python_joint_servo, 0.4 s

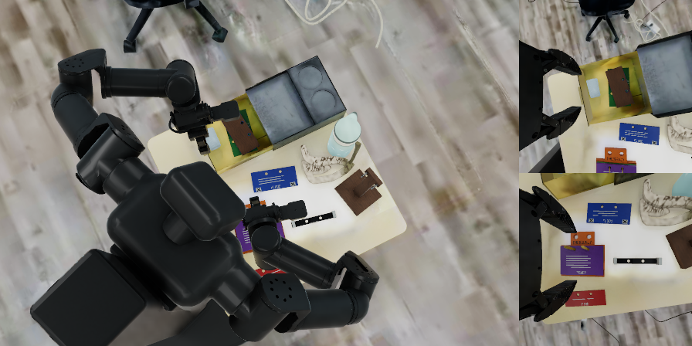R joints -48 -34 114 -122 -132 -47 -70, 172 -60 67, 0 0 -100, -54 -84 0, 105. L joints -18 58 -44 -116 97 74 47, 246 251 107, 4 -3 -100, -54 -84 0, 77. Camera 9 -213 1981, 14 14 -98, 69 -72 0
right.servo_j([-0.834, -0.589, 1.995, -2.129, -2.309, -0.818, -1.218])
right.gripper.move(0.105)
left.servo_j([-0.318, 1.020, -0.767, -2.019, 1.700, 1.287, 0.828])
left.gripper.move(0.077)

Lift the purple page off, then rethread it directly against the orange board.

right.servo_j([-0.836, -0.596, 2.025, -2.139, -2.309, -0.838, -1.200])
left.gripper.move(0.078)
